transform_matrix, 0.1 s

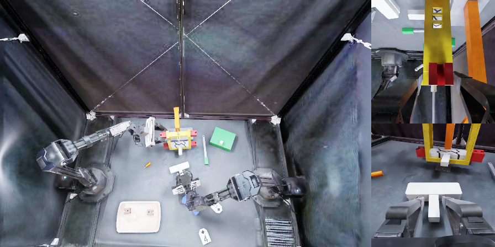R 61 -2 32, 86 31 -41, 34 -94 0, 31. L 217 76 198, 7 -77 -64, 100 9 0, 42. Camera -241 -32 1236, 45 1 -89, 2 -100 0
right matrix: 0.390 0.338 0.857 0.061 0.141 -0.941 0.307 -0.002 0.910 0.001 -0.414 0.032; gripper: 0.031
left matrix: -0.056 0.996 0.068 0.217 0.637 0.088 -0.766 0.076 -0.769 0.000 -0.640 0.198; gripper: 0.042

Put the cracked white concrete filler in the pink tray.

right matrix: 0.393 0.336 0.856 0.062 0.136 -0.942 0.307 -0.002 0.909 -0.004 -0.416 0.034; gripper: 0.032
left matrix: -0.058 0.996 0.067 0.217 0.637 0.089 -0.766 0.076 -0.769 -0.001 -0.640 0.198; gripper: 0.000
